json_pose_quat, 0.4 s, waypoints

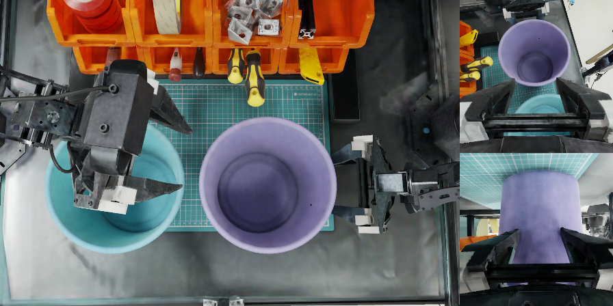R -118 -164 110, 2 86 -51, -100 1 -1, 61. L -100 57 317, -12 -70 -71, -99 17 1, 60. Camera -181 4 782, 18 -3 -98, -1 -100 2
{"right": {"position": [-0.118, -0.164, 0.110], "rotation": [0.356, -0.613, 0.615, 0.344], "gripper": 0.061}, "left": {"position": [-0.100, 0.057, 0.317], "rotation": [0.296, 0.597, -0.705, 0.244], "gripper": 0.060}}

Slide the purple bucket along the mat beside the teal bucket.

{"right": {"position": [-0.124, -0.148, 0.112], "rotation": [0.346, -0.618, 0.612, 0.351], "gripper": 0.060}, "left": {"position": [-0.100, 0.068, 0.339], "rotation": [0.311, 0.592, -0.698, 0.255], "gripper": 0.061}}
